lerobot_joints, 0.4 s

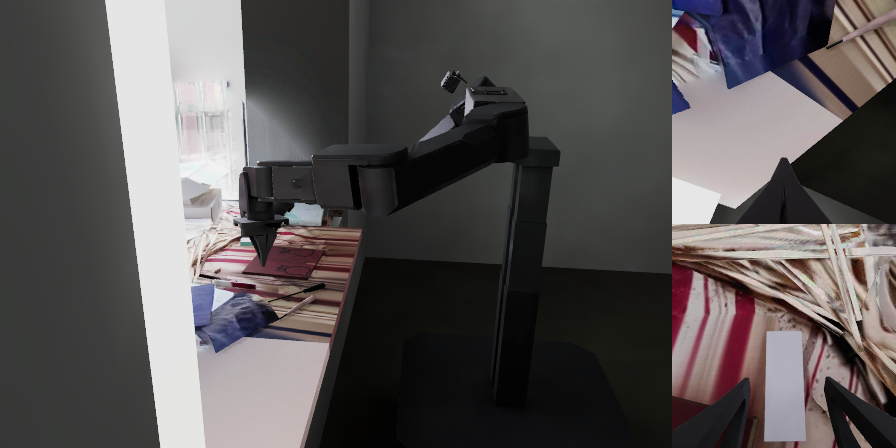R joints -43 13 39 -60 -34 -15 52, 640 -147 39, 62 10 -78, 16 -99 0, 57. L joints 82 -53 -89 75 78 -33 -89, 479 379 182, -4 17 -98, -82 -57 -6, 0. Camera 158 1499 686, 14 -93 -34, -99 -15 0
{"right_j1.pos": -43.0, "right_j2.pos": 13.5, "right_j3.pos": 38.6, "right_j4.pos": -60.1, "right_j5.pos": -33.8, "right_j6.pos": -15.2, "right_j7.pos": 52.2, "right_grip.pos": 57, "left_j1.pos": 81.6, "left_j2.pos": -53.1, "left_j3.pos": -89.1, "left_j4.pos": 74.8, "left_j5.pos": 77.6, "left_j6.pos": -32.6, "left_j7.pos": -88.5, "left_grip.pos": 0}

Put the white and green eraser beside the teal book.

{"right_j1.pos": -42.9, "right_j2.pos": 12.7, "right_j3.pos": 38.7, "right_j4.pos": -57.8, "right_j5.pos": -33.7, "right_j6.pos": -15.0, "right_j7.pos": 50.5, "right_grip.pos": 58, "left_j1.pos": 81.6, "left_j2.pos": -53.1, "left_j3.pos": -89.1, "left_j4.pos": 74.8, "left_j5.pos": 77.6, "left_j6.pos": -32.6, "left_j7.pos": -88.5, "left_grip.pos": 0}
